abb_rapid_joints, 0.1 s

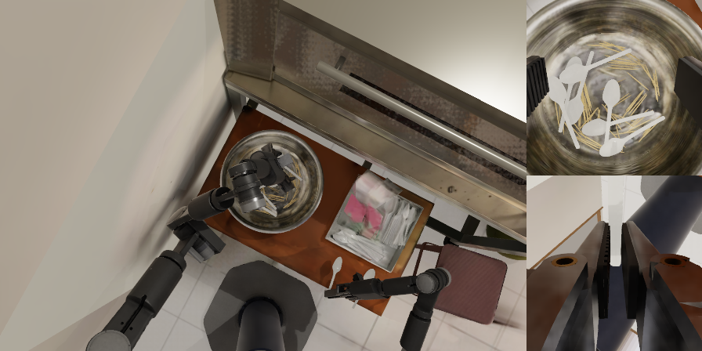R joints -62 88 76 -82 54 125 26, 325 -81 91, -50 48 -72, 2 -83 -56, 7. L joints -139 -92 116 -98 -30 119 -9, 601 234 263, 26 -25 -93, -57 -82 6, 73. Camera 453 240 1517, 8 3 -100, 46 -89 1
T_ROB_R: MoveAbsJ [-62.4,88.3,76.4,-82.4,54.4,125.5,26.1], vmax, fine, tool0;
T_ROB_R: g_MoveTo 6.5;
T_ROB_L: MoveAbsJ [-138.8,-91.8,116.3,-98.2,-30.0,119.3,-9.3], vmax, fine, tool0;
T_ROB_L: g_MoveTo 73.1;

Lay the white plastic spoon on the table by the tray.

T_ROB_R: MoveAbsJ [-60.3,87.2,65.6,-90.6,43.5,127.8,37.0], vmax, fine, tool0;
T_ROB_R: g_MoveTo 4.1;
T_ROB_L: g_MoveTo 74.8;
